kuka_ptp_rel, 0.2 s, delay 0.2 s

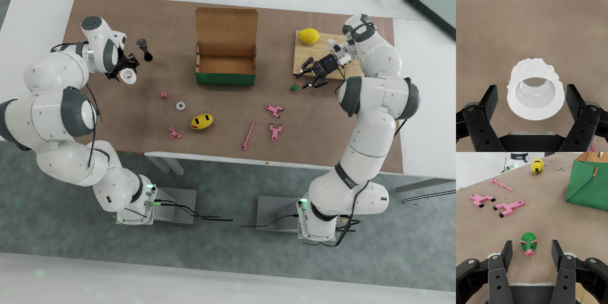R joints -3 40 -10 -93 50 77 -148, 524 -293 38, -48 79 -39, 86 52 -1, 55. L joints -63 -4 68 -139 4 139 -28, 482 487 45, 1 -1 -100, 56 -83 1, 81. Camera -141 -8 1182, 26 1 -97, 8 -100 1

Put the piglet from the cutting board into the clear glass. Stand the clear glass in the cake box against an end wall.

R: PTP_REL {A1 -0.62, A2 -0.02, A3 0.80, A4 0.18, A5 -0.51, A6 0.19, A7 0.17}
R: GRIP(54.8)
L: PTP_REL {A1 -0.04, A2 0.08, A3 0.06, A4 -0.01, A5 -0.19, A6 0.04, A7 0.16}
L: GRIP(81.6)
